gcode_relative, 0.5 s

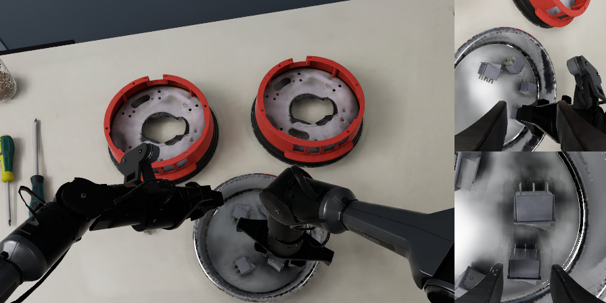R 183 -94 38, -11 6 -99, -48 -88 0, 37. L 254 22 167, 23 -71 -67, -7 -69 72, 40. Camera 14 -12 852, 43 -1 -90, -12 -99 -4

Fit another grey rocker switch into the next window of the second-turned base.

T1 G91 G1 X0.1 Y0.1 Z-14.8 A0.0 B0.0 C0.0 S37.8
T2 G91 G1 X0.0 Y0.0 Z0.0 A0.0 B0.0 C0.0 S40.7
